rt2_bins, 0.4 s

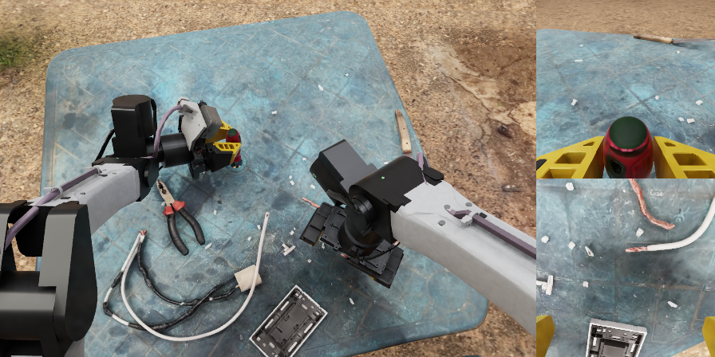R 237 -154 83, -1 3 -100, -67 -74 -2, 93. L 488 -6 91, 18 -94 -27, -98 -19 1, 29. Camera 99 3 698, 44 -9 -90, -20 -98 0

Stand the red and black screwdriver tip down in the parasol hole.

0 99 160 125 146 152 106 0 126 128 116 129 134 128 255
